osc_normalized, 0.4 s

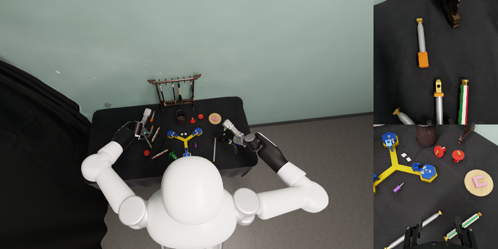R 447 -237 151, 50 50 -71, 70 -71 0, 56. L 543 281 32, 28 -9 -96, -31 -95 0, 29. Camera 0 -2 1267, 44 0 -90, -5 -100 -2

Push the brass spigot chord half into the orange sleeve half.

[0.000, 0.000, 0.000, 0.000, 0.000, 0.000, -0.59, 0.022, -0.008, -0.070, 0.000, 0.000, 0.000, 0.20]
